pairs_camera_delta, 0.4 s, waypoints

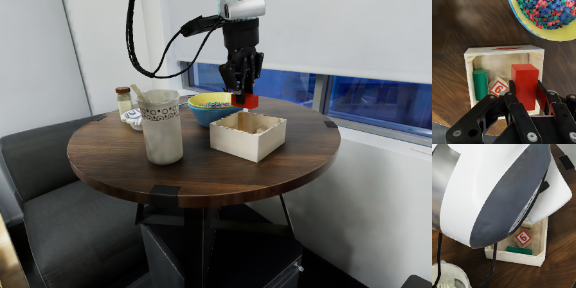R 68 -112 581, 12 85 51, 65 -45 61, 31. Camera 256, -3 -91 -41

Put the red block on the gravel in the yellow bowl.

position x=-35 y=-57 z=+60 rotation rx=-0.3 ry=+0.1 rz=+0.0 grip=-31
